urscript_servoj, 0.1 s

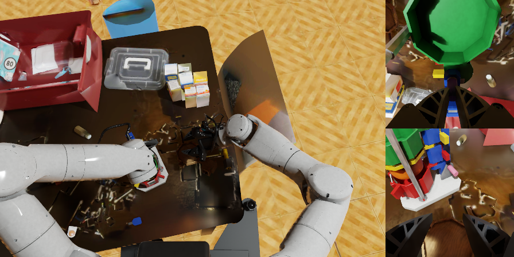R joints -19 -50 -9 -79 53 8 41, 447 1 106, 2 76 -65, 100 -6 -4, 43. L joints -36 -58 51 -124 7 27 -58, 413 179 195, 46 23 -86, -44 90 0, 14. Camera 69 -40 1194, 38 2 -92, 1 -100 -1
servoj([-0.3325, -0.8763, -0.1658, -1.3753, 0.9258, 0.1464, 0.7111]) # right
rq_move(133) # right
servoj([-0.6215, -1.0142, 0.8819, -2.1679, 0.1309, 0.4647, -1.0151]) # left
rq_move(215) # left

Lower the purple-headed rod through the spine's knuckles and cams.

rq_move(134) # right
servoj([-0.6197, -1.0153, 0.8828, -2.1672, 0.1311, 0.4659, -1.0133]) # left
rq_move(173) # left
